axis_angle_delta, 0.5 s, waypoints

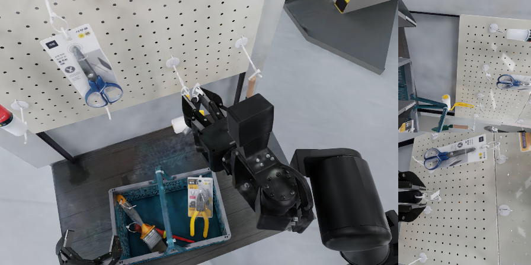R 516 -134 528, 96 17 -23, 16 -99 -4, 23. L 450 153 222, 89 -44 4, -45 -89 10, 107. Camera 278 -50 959, 39 -15 -91, -36 -93 0

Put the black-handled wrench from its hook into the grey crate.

right position: -7.3 2.2 -18.9; rotation: 0.27 0.43 0.86 18.0; gripper: 0.0
